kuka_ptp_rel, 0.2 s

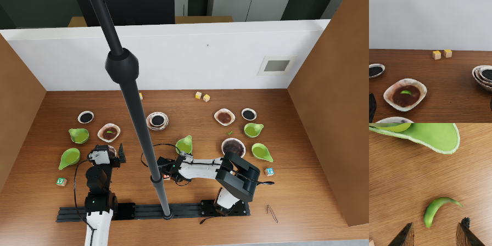R joints 63 86 41 -41 28 81, 176 -79 59, 44 -16 -88, -33 -94 1, 28. L joints 2 0 1 -5 1 -1, 242 255 191, 100 3 -8, 3 -100 2, 101. Camera -175 -49 995, 55 -4 -83, -4 -100 2

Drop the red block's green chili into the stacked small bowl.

R: PTP_REL {A1 0.00, A2 0.30, A3 -0.14, A4 0.07, A5 0.19, A6 0.01}
R: GRIP(28.2)
